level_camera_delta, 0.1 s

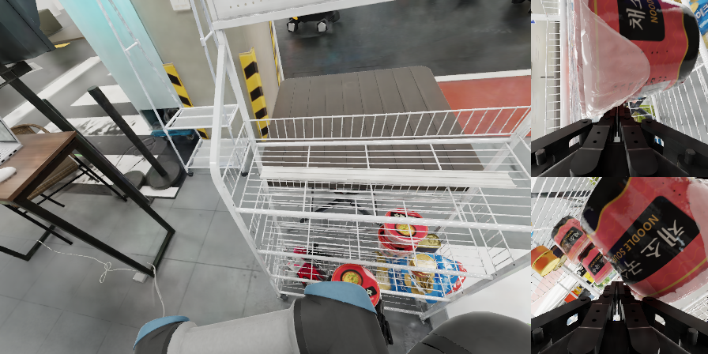R 190 806 133, 39 6 92, -58 -75 30, 2. L 61 811 212, 65 26 72, -17 97 -19, 1. Camera 1400, -14 75 64, 98 19 0

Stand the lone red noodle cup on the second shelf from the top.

R492485491500499500499 L495486487500499500499
